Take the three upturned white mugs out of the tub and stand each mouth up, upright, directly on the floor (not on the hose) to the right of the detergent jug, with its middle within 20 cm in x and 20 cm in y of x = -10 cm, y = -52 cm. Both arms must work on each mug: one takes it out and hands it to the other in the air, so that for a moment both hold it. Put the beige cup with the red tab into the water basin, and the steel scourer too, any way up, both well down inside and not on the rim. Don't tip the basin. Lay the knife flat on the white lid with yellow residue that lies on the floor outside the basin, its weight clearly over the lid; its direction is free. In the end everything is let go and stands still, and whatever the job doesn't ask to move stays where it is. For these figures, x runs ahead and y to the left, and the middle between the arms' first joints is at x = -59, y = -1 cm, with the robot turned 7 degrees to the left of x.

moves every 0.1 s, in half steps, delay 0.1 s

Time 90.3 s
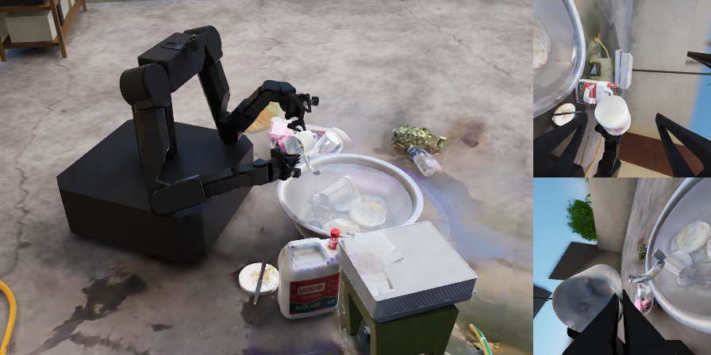C534 R529736631575505566507598483005e421740572 L537717660545526415511403477098e468754725

R463526450471484502496e473466454 L502524570524494502500
R464532447471486502496e472468459 L508532565529494503500
R464532447474488503496 L512538562529494503500
R464538441472488506496 L509542554529496504500
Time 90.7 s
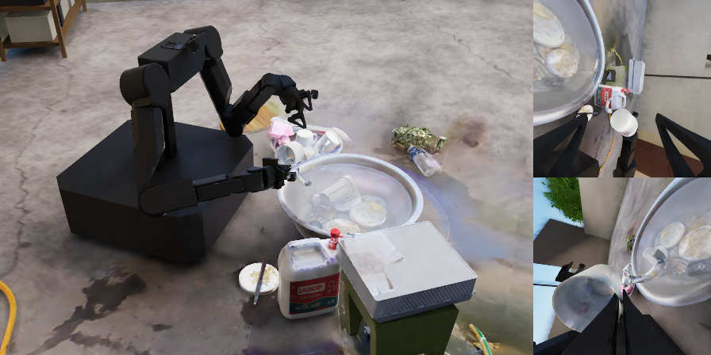C534 R521741622566519572510593466005e415733562 L539722674548540422514409462098e470750739

R462542441472488506496 L511548555530496506500
R465546443474488505496 L516550558532496507500
R466548440474490505496 L518554562533494509500
R468552435475492507496 L516552558531494508500
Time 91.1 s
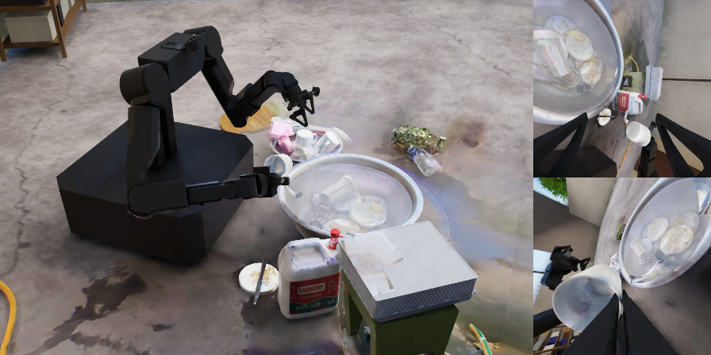C534 R512747613558533574514586451005e410725555 L542729686549556433518419445098e473745752

R464550436475490507496 L516550558531494508500
R464552436475490507496 L515554559531494508500
R464550434476492509496e478478485 L516554562531494508500
R466552434476494509496e479482488 L516554562531494510500
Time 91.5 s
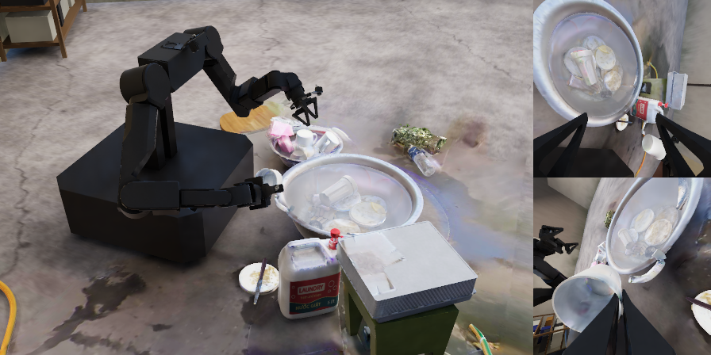C534 R504754603550547573518576438005e406719550 L546737697550570448523432431098e476738763

R467548437479494506496 L515554560531494510500
R463552433477492506496 L517550560531494508500
R462556431477492508496 L520548561531494508500
R464558430477492508496 L518548562531494508500
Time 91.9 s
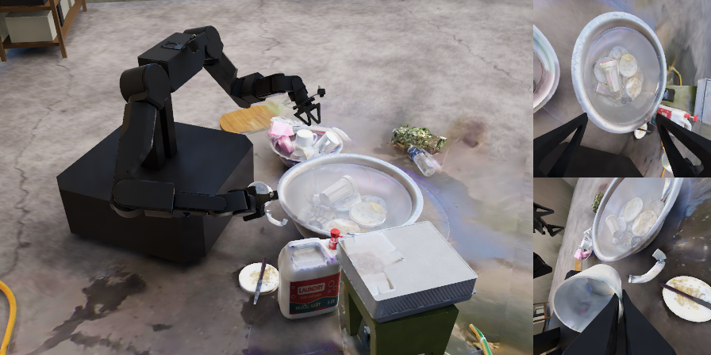C534 R498761593543558569524566429005e403715547 L549747709547581466529449419098e478731771

R467556431476492509496 L520544563532494506500e512478517
R470554428476494509496 L523540560530494506500e515480512
R474550427475492507496 L521544554526494508500
R479546425474492505496 L523540560530494506500
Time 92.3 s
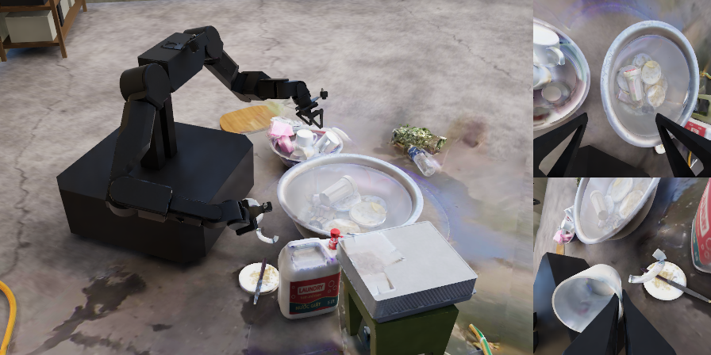C534 R490771583535570562529555421005e401712545 L552756721544588485535468412098e480726775

R483546423476494504496 L525538563532492506500
R483546423477494506496 L524538561532494506500
R482548421475492507496 L522542562530494506500
R487546422474492505496 L521542565530492506500
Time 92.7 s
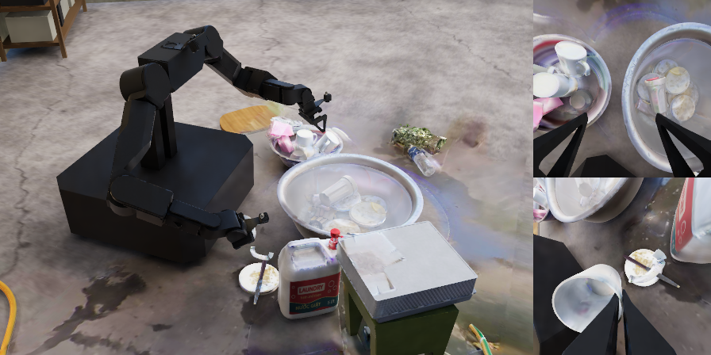C534 R486779571528581552536541417005e403710544 L556763733541591506539488408098e484722777

R489546421474494505496 L523540564532492506500
R490546425477494506496 L525538563532494506500
R493546428477492506496 L523538564532494506500
R496546429476492504496 L524538566529492504500
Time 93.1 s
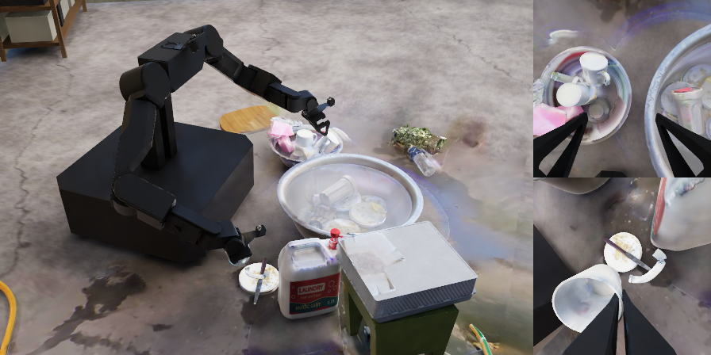C534 R483786559522589540542528414005e405708543 L559770743537590523542506409098e487719776

R497546437478492504496e529514509 L523540564529492504500
R495548438479492506496e529514509 L522542562527492505500
R497546439480494503496 L521546554526494508500
R502548440480494503496 L520554544519496506500
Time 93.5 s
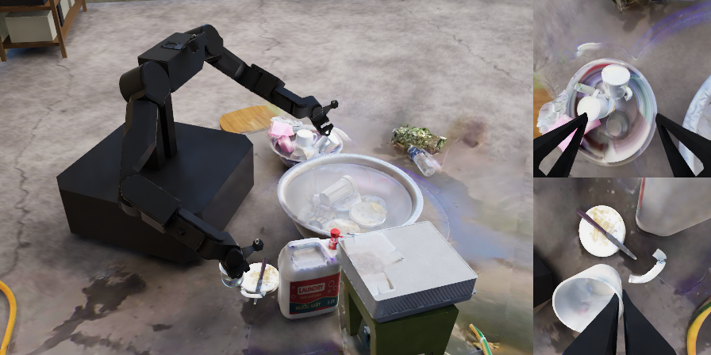C534 R480796545517596524552512415005e411710544 L563778759533583545546528416098e491718774

R496554446482494504496 L521560535512498504500e505532462
R497564469489498504496 L514552527506496504500
R497560486495500504496 L507542519501494502500
R499552492 L505532509
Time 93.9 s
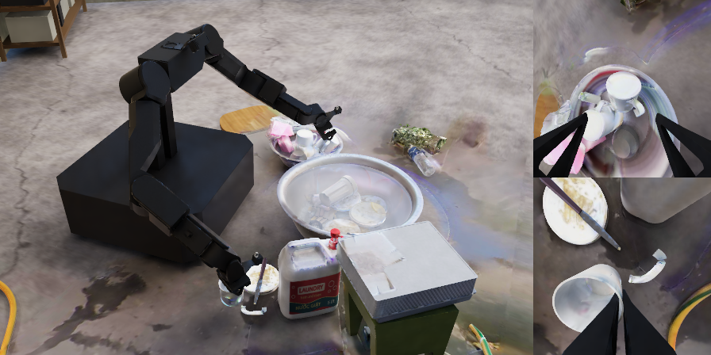C534 R480806536515598514556503418005e417711546 L568786767531579553545537419098e492722769

R499542492 L501522497
R501534491 L498514488
R498530494 L500508483
R501524497 L500508483
